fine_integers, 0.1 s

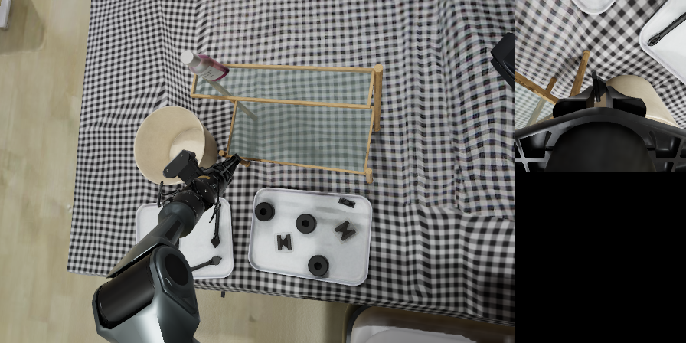R 486 83 512, 70 71 -3, -22 26 94, 51. L 372 553 159, 31 19 -93, -69 72 -8, 15. Camera 296 211 931, 11 31 -95, 8 -95 -30
48573,8278,51225,3905,18019,15115,5103,37191,55266,15883,-10556,25615,860,1469

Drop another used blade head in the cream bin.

48529,8959,51756,3871,17812,15424,4972,40326,62772,19893,-10097,25731,1475,0
